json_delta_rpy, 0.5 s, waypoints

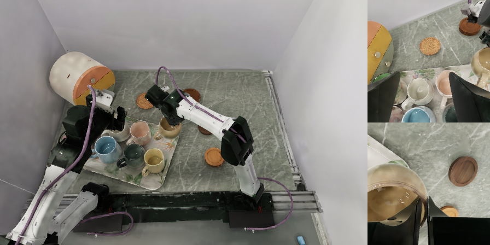R 325 -8 142, 50 -9 -86, 39 -87 31, 6. L 272 220 306, 92 -31 -23, -35 -93 -15, 72. Camera -177 5 958, 51 -4 -86, -2 -100 4

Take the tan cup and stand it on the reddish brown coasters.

{"right": {"position": {"x": 45.9, "y": -51.7, "z": 24.0}, "rotation": {"roll": 1.5, "pitch": -0.8, "yaw": 7.0}, "grip": 0.00}, "left": {"position": {"x": -5.6, "y": -73.2, "z": -44.2}, "rotation": {"roll": -1.1, "pitch": 7.6, "yaw": -9.1}, "grip": 0.64}}
